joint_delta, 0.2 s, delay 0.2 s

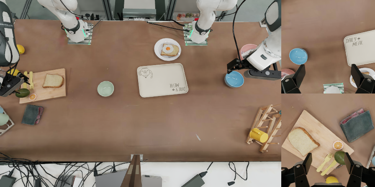R joints -11 11 -6 -113 0 125 -68, 563 -701 215, -3 -2 -100, 77 -64 -1, 72. L joints -1 4 -3 -93 2 94 3, 568 488 423, -4 3 -100, -13 -99 -3, 88. Camera 884 8 1035, -33 1 -95, 0 100 1

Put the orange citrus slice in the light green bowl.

R457548502491524563341501
